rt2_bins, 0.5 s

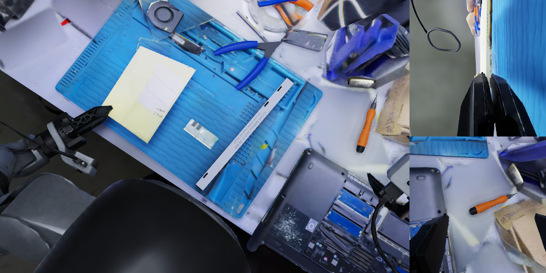R 321 -211 130, 39 57 -73, 92 -16 36, 79. L 137 249 51, 91 -40 -12, -11 5 -99, 4. Camera 104 9 752, 13 9 -99, 55 -83 0

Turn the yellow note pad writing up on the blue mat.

0 128 128 128 128 128 128 1 128 128 120 128 128 128 255
